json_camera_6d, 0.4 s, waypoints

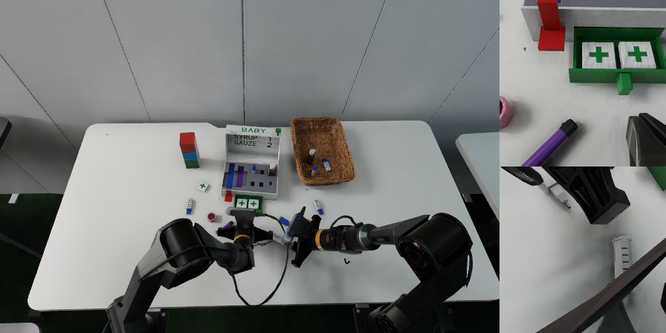R 127 224 939, -52 21 83, 49 -73 48, 36. L -10 184 988, 7 -23 97, 100 7 -6, 0. Camera 963, 1 -55 -84
{"right": {"position": [0.127, 0.224, 0.939], "rotation": [-0.702, -0.656, -0.275, 0.488, -0.726, 0.484], "gripper": 0.036}, "left": {"position": [-0.010, 0.184, 0.988], "rotation": [0.056, -0.971, -0.230, 0.996, 0.072, -0.059], "gripper": 0.000}}

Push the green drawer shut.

{"right": {"position": [0.127, 0.224, 0.939], "rotation": [-0.702, -0.656, -0.276, 0.488, -0.726, 0.484], "gripper": 0.036}, "left": {"position": [-0.011, 0.178, 1.000], "rotation": [0.065, -0.964, -0.256, 0.997, 0.076, -0.033], "gripper": 0.000}}
